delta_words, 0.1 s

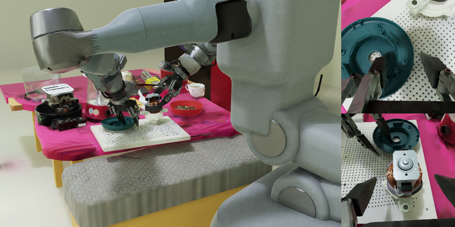R -58 402 1326, -66 71 -24, -34 0 94, 88. L -137 447 1249, 20 83 53, 94 0 -35, 47. Camera 488, 0 31 95, 100 1 0

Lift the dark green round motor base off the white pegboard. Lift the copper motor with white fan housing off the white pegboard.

R left 5 down 8 near 2 tipaway 0 close 40 L left 2 down 5 away 4 ccw 1 close 44
